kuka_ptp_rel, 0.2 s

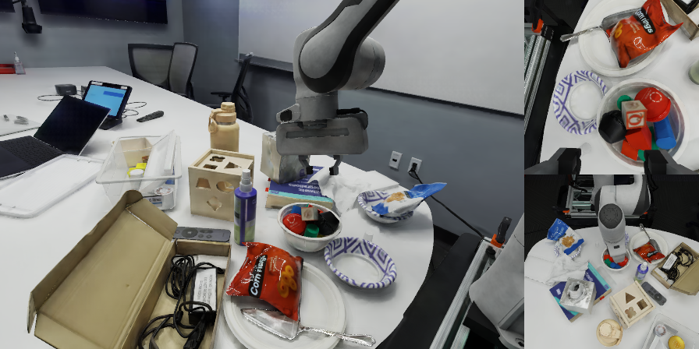R joints 20 3 -13 -145 8 131 -57, 392 59 192, -30 6 -95, 93 23 -27, 45. Camera 81 568 459, 62 -64 -44, -70 -71 6

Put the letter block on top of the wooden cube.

PTP_REL {A1 -0.09, A2 1.74, A3 0.48, A4 0.73, A5 0.67, A6 0.75, A7 -1.16}
GRIP(45.0)
